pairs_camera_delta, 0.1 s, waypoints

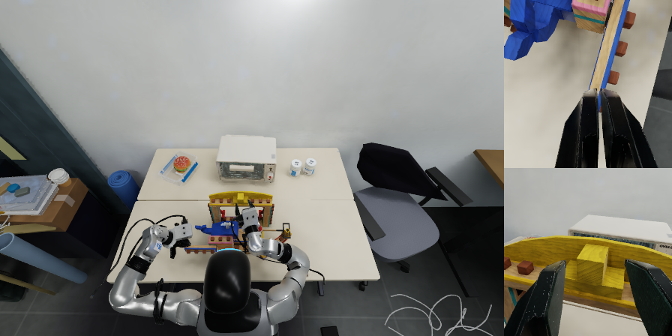R -35 138 889, -30 -75 59, 95 -24 18, 43. L -245 293 893, 49 44 75, 26 75 -61, 3. Camera 1030, 1 -63 -78

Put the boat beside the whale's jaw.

R: position x=+33 y=+27 z=-12 rotation rx=+6.5 ry=-8.8 rz=-21.6 grip=+1 | L: position x=-2 y=+2 z=+2 rotation rx=-0.2 ry=-0.5 rz=-0.1 grip=-1
